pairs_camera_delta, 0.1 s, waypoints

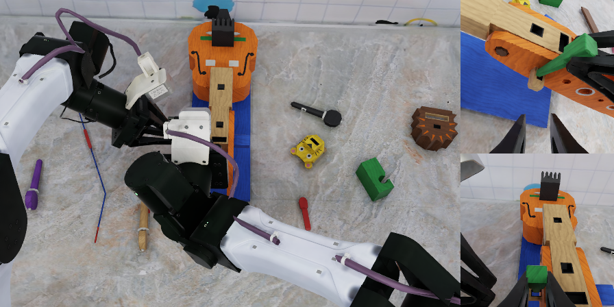R -50 -32 788, 6 -68 73, 100 1 -7, 13. L -99 -30 822, 80 38 47, 16 62 -77, 18. Camera 841, 2 -47 -88

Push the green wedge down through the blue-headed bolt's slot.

R: position x=-1 y=+0 z=-7 rotation rx=-0.5 ry=-0.8 rz=+0.0 grip=-13 | L: rotation rx=+0.1 ry=+0.4 rz=+0.4 grip=-1
